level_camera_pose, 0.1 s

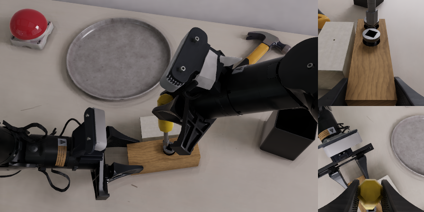R 10 415 247, -67 69 26, 38 3 92, 24. L -50 588 233, 87 48 14, 16 -1 -99, 48. Camera 632, 0 86 51, 100 0 0
R503604312433569526538503592024 L488647308587548514516499401048

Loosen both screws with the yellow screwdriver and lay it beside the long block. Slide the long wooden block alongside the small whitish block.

R507603308440574530551506586021 L488647308587548514516499401005
